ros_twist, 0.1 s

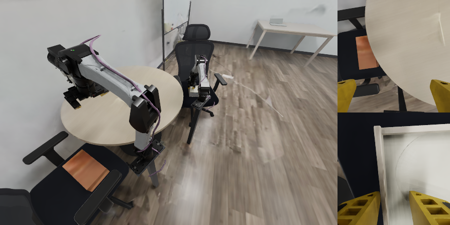R 301 -683 -215, 12 -15 -98, -80 -60 -1, 36. L 271 360 303, 48 2 -88, 2 -100 -2, 94. Camera -254 450 660, 42 -53 -74, -77 -64 2

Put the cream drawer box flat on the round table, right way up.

right_twist: {linear: {x: 0.003, y: -0.004, z: 0.004}, angular: {x: 0.00, y: 0.00, z: 0.00}}
right_gripper: {position: 0.035}
left_twist: {linear: {x: 0.000, y: 0.000, z: 0.000}, angular: {x: 0.00, y: 0.00, z: 0.00}}
left_gripper: {position: 0.094}
